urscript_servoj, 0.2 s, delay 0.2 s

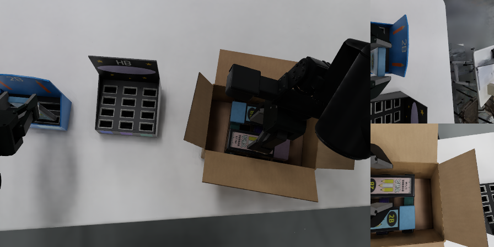R joints -78 -34 94 -83 -38 51 56, 473 -114 118, -17 31 -94, 96 -17 -22, 54. L joints -33 70 -45 -111 91 31 35, 518 321 179, 71 -7 -70, -9 -100 0, 45. Camera 326 28 803, 24 -1 -97, 0 -100 0
servoj([-1.3698, -0.5848, 1.6415, -1.4478, -0.6576, 0.8968, 0.9696]) # right
rq_move(125) # right
servoj([-0.5680, 1.2231, -0.7887, -1.9411, 1.5848, 0.5357, 0.6081]) # left
rq_move(148) # left

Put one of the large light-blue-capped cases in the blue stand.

servoj([-1.3539, -0.5513, 1.6417, -1.4000, -0.6564, 0.8819, 0.9808]) # right
rq_move(127) # right
servoj([-0.6044, 1.1778, -0.7936, -1.8896, 1.5678, 0.5704, 0.5979]) # left
rq_move(177) # left
